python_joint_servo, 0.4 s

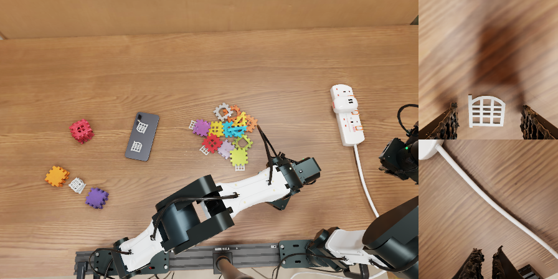R joints -42 90 71 -72 0 -1, 202 -427 144, -2 1 -100, -67 -75 0, 5. L joints -67 127 90 -52 -1 -35, 165 -133 19, 1 -2 -100, -54 -84 1, 46. Camera 33 32 908, 33 0 -94, -4 -100 -1
right.servo_j([-0.740, 1.571, 1.231, -1.249, -0.002, -0.014])
right.gripper.move(0.005)
left.servo_j([-1.169, 2.222, 1.578, -0.910, -0.010, -0.603])
left.gripper.move(0.046)

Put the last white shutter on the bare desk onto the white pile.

left.servo_j([-1.170, 2.235, 1.567, -0.907, -0.009, -0.586])
